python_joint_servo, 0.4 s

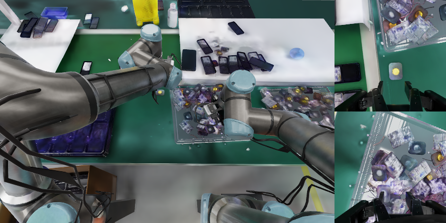R joints 83 -93 138 -143 -93 62, 402 -238 68, 13 -7 -99, 93 35 9, 50. L joints 56 -61 96 -125 -90 -118, 593 55 52, 0 0 -100, -99 12 0, 49. Camera 75 2 741, 46 -1 -89, 0 -100 1
right.servo_j([1.450, -1.621, 2.405, -2.492, -1.632, 1.085])
right.gripper.move(0.050)
left.servo_j([0.969, -1.060, 1.669, -2.177, -1.569, -2.059])
left.gripper.move(0.049)

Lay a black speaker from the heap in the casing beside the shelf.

right.servo_j([1.379, -1.656, 2.492, -2.555, -1.624, 0.997])
right.gripper.move(0.049)
left.servo_j([0.925, -1.036, 1.684, -2.215, -1.569, -2.165])
